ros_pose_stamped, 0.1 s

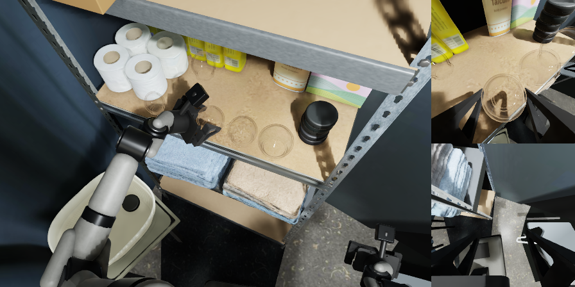R 359 -287 -219, 56 -7 -83, -13 -99 0, 89. L 592 193 51, 50 -64 -58, -79 -61 0, 76. Base. Camera 169 68 743, 45 13 -88, 14 -99 -7
right_pose: {position: {x: 0.3588, y: -0.2869, z: -0.2188}, orientation: {x: 0.954, y: -0.064, z: 0.293, w: 0.019}}
right_gripper: {position: 0.0892}
left_pose: {position: {x: 0.5916, y: 0.1930, z: 0.0507}, orientation: {x: 0.799, y: -0.392, z: 0.411, w: 0.199}}
left_gripper: {position: 0.0755}
base: {forward: 0.0000, left: 0.0000, turn_left: 0.000}

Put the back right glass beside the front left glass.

right_pose: {position: {x: 0.3589, y: -0.2868, z: -0.2190}, orientation: {x: 0.954, y: -0.064, z: 0.293, w: 0.020}}
right_gripper: {position: 0.0891}
left_pose: {position: {x: 0.5909, y: 0.1916, z: 0.0494}, orientation: {x: 0.799, y: -0.394, z: 0.409, w: 0.200}}
left_gripper: {position: 0.0726}
